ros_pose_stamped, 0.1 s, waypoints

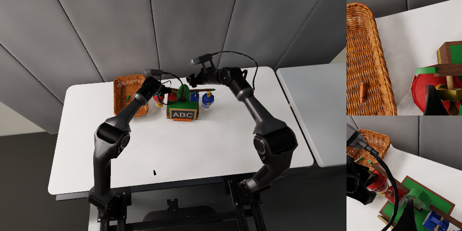R 459 -113 308, 60 41 -68, 45 -88 -13, 66. L 488 59 184, 50 -6 -86, -18 -98 -3, 26. Camera -80 21 982, 47 -3 -88, -9 -100 -1
right_pose: {position: {x: 0.4589, y: -0.1134, z: 0.3077}, orientation: {x: -0.898, y: -0.190, z: -0.368, w: 0.150}}
right_gripper: {position: 0.0655}
left_pose: {position: {x: 0.4879, y: 0.0590, z: 0.1838}, orientation: {x: 0.961, y: -0.091, z: 0.263, w: 0.007}}
left_gripper: {position: 0.0258}

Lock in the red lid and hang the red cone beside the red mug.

right_pose: {position: {x: 0.4591, y: -0.1136, z: 0.3075}, orientation: {x: -0.897, y: -0.192, z: -0.369, w: 0.150}}
right_gripper: {position: 0.0664}
left_pose: {position: {x: 0.4829, y: 0.0594, z: 0.1938}, orientation: {x: 0.960, y: -0.091, z: 0.265, w: 0.009}}
left_gripper: {position: 0.0454}
